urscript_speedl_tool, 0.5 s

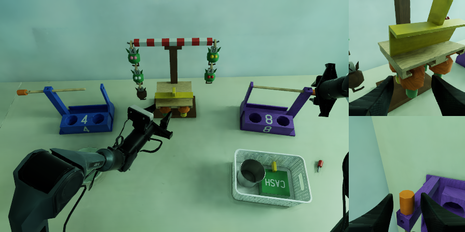R 466 603 500, 8 82 57, -13 57 -81, 41. L -57 640 453, 50 16 85, 86 0 -51, 58. Camera 766, -1 83 56, 100 2 0

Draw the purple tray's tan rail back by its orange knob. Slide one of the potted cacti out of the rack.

speedl(in_tool([0.000, 0.000, -0.001, 0.00, 0.00, 0.00]), a=5) # right
rq_move(147) # right
speedl(in_tool([0.001, -0.001, 0.031, 0.01, 0.01, 0.01]), a=5) # left
rq_move(106) # left
